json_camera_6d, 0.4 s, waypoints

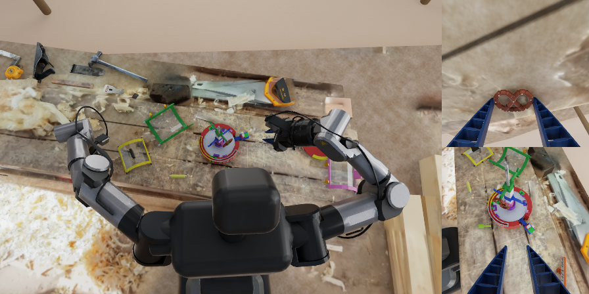R 173 -40 1074, -56 2 83, 35 -90 26, 28. L -573 86 1289, -13 50 86, 87 47 -14, 53. Camera 1271, 1 -30 -95
{"right": {"position": [0.173, -0.040, 1.074], "rotation": [-0.750, -0.439, -0.495, 0.353, -0.898, 0.262], "gripper": 0.028}, "left": {"position": [-0.573, 0.086, 1.289], "rotation": [0.474, -0.726, 0.498, 0.871, 0.470, -0.143], "gripper": 0.053}}

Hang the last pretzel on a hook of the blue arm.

{"right": {"position": [0.171, -0.040, 1.074], "rotation": [-0.756, -0.427, -0.497, 0.340, -0.904, 0.260], "gripper": 0.028}, "left": {"position": [-0.573, 0.085, 1.285], "rotation": [0.474, -0.726, 0.498, 0.871, 0.471, -0.143], "gripper": 0.012}}
